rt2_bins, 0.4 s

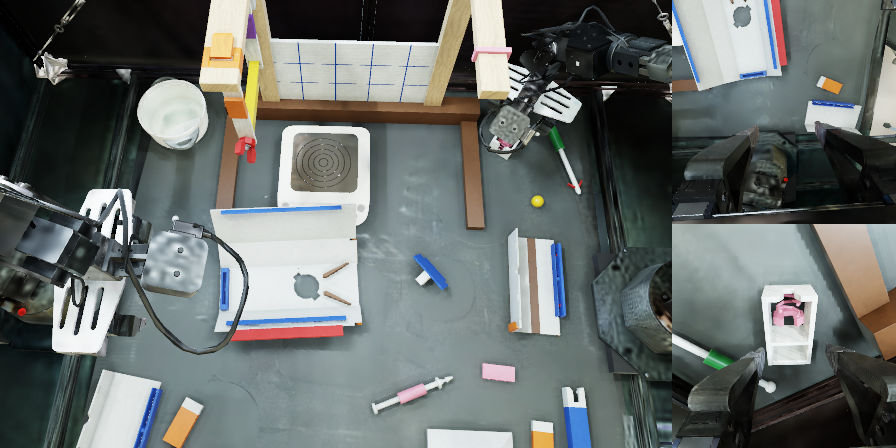R 335 -272 26, 1 0 -100, 53 85 0, 59. L -59 240 279, -1 -15 -99, -100 0 1, 57. Camera -183 23 836, 36 2 -93, 5 -100 0

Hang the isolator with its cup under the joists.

0 128 129 128 128 128 128 4 128 128 128 128 128 128 9
